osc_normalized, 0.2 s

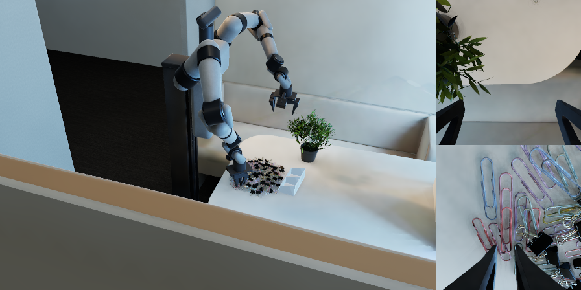R 233 -158 16, 0 -1 -100, 77 63 -1, 17. L 341 192 224, -2 2 -100, -100 -3 2, 89. Base. Camera 642 -1595 1248, -27 78 -56, 94 33 0

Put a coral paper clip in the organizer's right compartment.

[0.004, 0.007, -0.013, -0.002, -0.004, 0.000, 0.60, 0.000, 0.000, 0.000, 0.000, 0.000, 0.000, -0.98, 0.000, 0.000, 0.000]
